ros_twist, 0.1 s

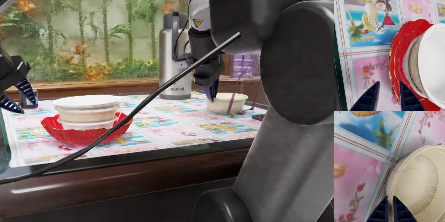R 501 -211 51, 36 -34 -87, 37 -80 47, 5. L 346 342 89, 43 -56 -71, -16 -82 55, 25. Camera -490 409 222, 89 -42 -18, -42 -91 0

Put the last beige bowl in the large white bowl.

right_twist: {linear: {x: -0.040, y: 0.038, z: 0.078}, angular: {x: 0.01, y: 0.00, z: 0.22}}
right_gripper: {position: 0.000}
left_twist: {linear: {x: 0.000, y: 0.000, z: 0.000}, angular: {x: 0.00, y: 0.00, z: 0.00}}
left_gripper: {position: 0.025}
